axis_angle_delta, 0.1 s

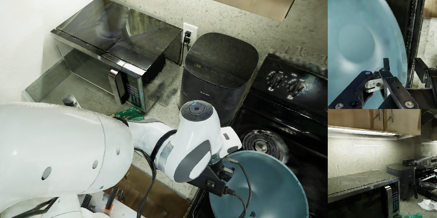R 320 -283 173, 0 -30 -95, 0 95 -30, 43. Camera 62 -237 900, 48 25 -84, 46 -89 0

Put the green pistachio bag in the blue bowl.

position: 0.2 0.0 0.3; rotation: -0.09 -0.08 0.99 0.5; gripper: 4.5
